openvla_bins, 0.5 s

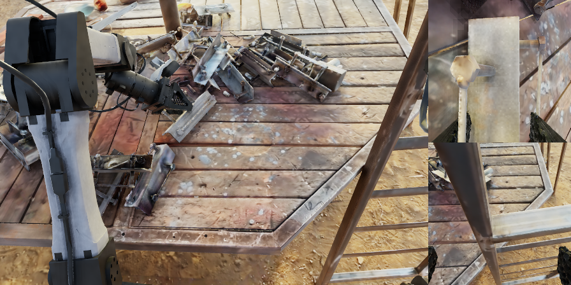R 333 -99 392, 12 -27 95, 99 6 -11, 94. L -78 -88 768, 79 33 53, 58 -11 -80, 47. Camera 561, -7 -65 -76

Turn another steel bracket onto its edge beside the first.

128 128 128 128 128 128 255 96 111 109 132 131 125 155
